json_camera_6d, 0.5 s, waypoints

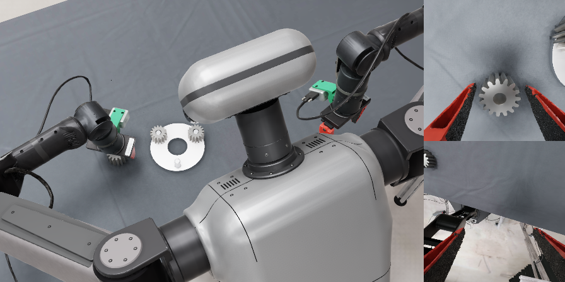R 287 -23 1167, 3 60 80, 74 -56 38, 98. L -235 30 1311, 6 29 95, 97 21 -12, 69. Camera 1188, 0 -48 -88
{"right": {"position": [0.287, -0.023, 1.167], "rotation": [-0.675, -0.580, 0.456, 0.737, -0.556, 0.384], "gripper": 0.098}, "left": {"position": [-0.235, 0.030, 1.311], "rotation": [0.236, -0.933, 0.274, 0.970, 0.209, -0.124], "gripper": 0.069}}

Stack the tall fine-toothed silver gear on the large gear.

{"right": {"position": [0.287, -0.023, 1.167], "rotation": [-0.675, -0.580, 0.456, 0.737, -0.556, 0.384], "gripper": 0.098}, "left": {"position": [-0.237, 0.005, 1.264], "rotation": [0.231, -0.931, 0.282, 0.972, 0.205, -0.117], "gripper": 0.069}}
